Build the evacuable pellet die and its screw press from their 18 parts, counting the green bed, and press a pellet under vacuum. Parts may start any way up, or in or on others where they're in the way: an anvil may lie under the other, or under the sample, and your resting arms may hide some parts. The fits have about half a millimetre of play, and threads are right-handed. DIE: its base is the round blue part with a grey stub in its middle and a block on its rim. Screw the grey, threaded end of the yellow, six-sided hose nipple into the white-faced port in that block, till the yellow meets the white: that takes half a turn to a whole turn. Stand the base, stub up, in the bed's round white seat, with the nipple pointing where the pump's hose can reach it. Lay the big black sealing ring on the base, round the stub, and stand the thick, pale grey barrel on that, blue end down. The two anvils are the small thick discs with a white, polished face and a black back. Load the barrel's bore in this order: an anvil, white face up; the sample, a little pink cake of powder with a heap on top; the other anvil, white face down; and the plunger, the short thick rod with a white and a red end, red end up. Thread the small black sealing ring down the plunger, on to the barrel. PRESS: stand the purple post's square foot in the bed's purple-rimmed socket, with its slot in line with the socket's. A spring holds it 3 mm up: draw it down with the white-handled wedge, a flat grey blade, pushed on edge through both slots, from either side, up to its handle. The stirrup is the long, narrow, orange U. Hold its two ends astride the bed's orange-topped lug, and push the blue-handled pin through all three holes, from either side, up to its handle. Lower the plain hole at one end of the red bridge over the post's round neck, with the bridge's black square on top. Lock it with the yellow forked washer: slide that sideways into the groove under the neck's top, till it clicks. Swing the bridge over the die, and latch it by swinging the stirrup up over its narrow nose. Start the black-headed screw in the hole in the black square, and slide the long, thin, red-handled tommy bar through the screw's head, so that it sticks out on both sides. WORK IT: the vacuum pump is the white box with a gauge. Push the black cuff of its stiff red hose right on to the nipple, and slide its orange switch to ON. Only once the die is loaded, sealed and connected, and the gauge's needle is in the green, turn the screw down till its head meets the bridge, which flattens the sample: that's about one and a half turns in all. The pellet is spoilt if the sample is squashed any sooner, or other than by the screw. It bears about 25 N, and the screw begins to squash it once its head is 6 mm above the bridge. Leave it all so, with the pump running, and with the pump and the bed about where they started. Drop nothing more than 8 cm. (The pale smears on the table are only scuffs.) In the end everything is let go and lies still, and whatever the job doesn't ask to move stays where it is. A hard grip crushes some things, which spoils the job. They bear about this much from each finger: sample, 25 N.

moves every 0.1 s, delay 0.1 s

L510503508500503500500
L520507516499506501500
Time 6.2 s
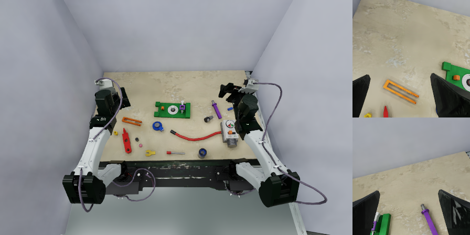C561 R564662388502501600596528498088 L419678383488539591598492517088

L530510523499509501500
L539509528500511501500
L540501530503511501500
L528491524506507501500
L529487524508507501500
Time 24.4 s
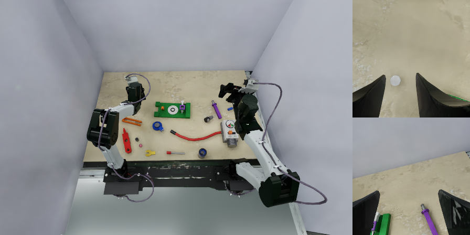C561 R564662388502501600596528498088 L437709418485545588598495519044

L549480488497521503500
L549490487497521504500
L550486489499521503500
L550482491502521502500
L551481490503522502500
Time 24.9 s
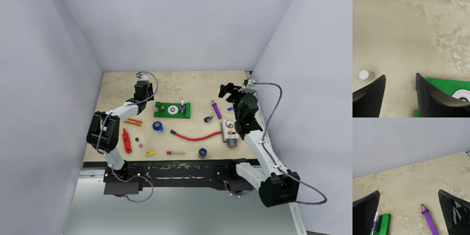C561 R564662388502501600596528498088 L454709414505549587600497496044

L551481489504522501500
L550480489504521501500
L551480487505522501500
L551480485505522500500
L550480486506521500500
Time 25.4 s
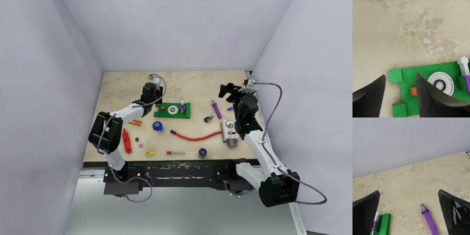C561 R564662388502501600596528498088 L471709408524550583596498473044

L548488485506521500500
L547496486507520499500
L542502487506518499500
L534517487504516500500
L527527486503514501500
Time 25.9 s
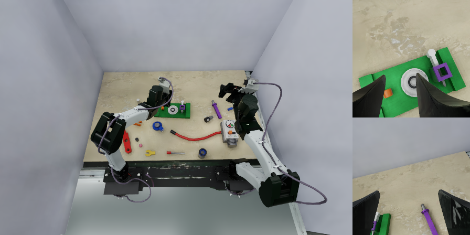C561 R564662388502501600596528498088 L486709403541546579589498455044

L519523489503511501500
L516519492503509501500
L514511496504507500500
L513506498504506500500
L510509496503505500500
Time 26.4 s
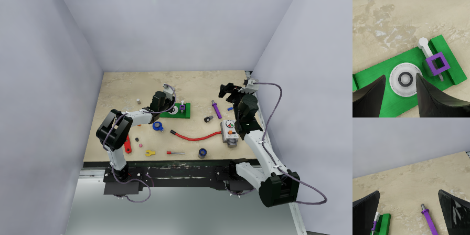C561 R564662388502501600596528498088 L489719401546547576586498449044

L509509496502505501500
L508508496502505501500
L508508496502505501500
L508508496502504501500
L507506496502504501500
